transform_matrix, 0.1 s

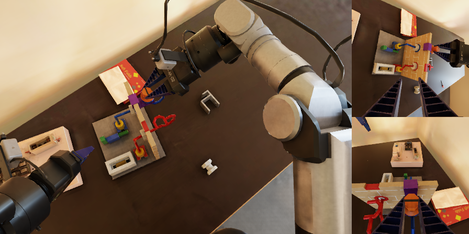R 502 -66 185, -2 88 -47, 100 2 0, 24. L 381 114 252, 52 -49 -70, 17 -74 65, 33. Camera 191 -20 810, 32 -14 -94, -39 -92 0
right matrix: -0.006 1.000 -0.017 0.502 0.474 0.018 0.880 -0.066 0.881 -0.002 -0.474 0.185; gripper: 0.024
left matrix: 0.839 0.170 0.517 0.381 0.454 -0.741 -0.494 0.114 0.299 0.649 -0.699 0.252; gripper: 0.033

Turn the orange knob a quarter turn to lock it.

right matrix: -0.011 1.000 -0.019 0.502 0.473 0.022 0.881 -0.066 0.881 0.001 -0.474 0.185; gripper: 0.000
left matrix: 0.839 0.170 0.517 0.382 0.454 -0.741 -0.494 0.114 0.299 0.649 -0.700 0.252; gripper: 0.034
